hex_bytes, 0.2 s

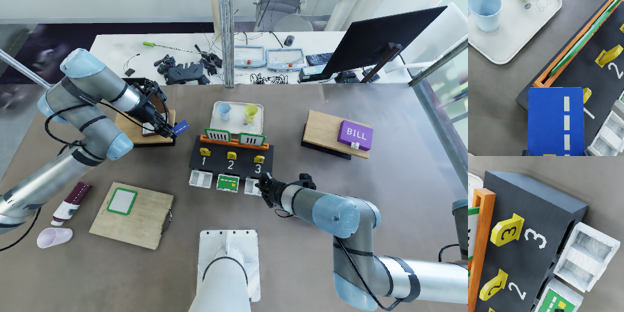R 88 590 105, -38 85 36, 19 45 -87, 0. L -256 548 311, 37 93 -7, 51 -26 -82, 53. Camera 802, -1 94 35, 100 1 0

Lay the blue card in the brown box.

8008008008087F47F4FFF6AE5CB7CF8BB7499ADD7C
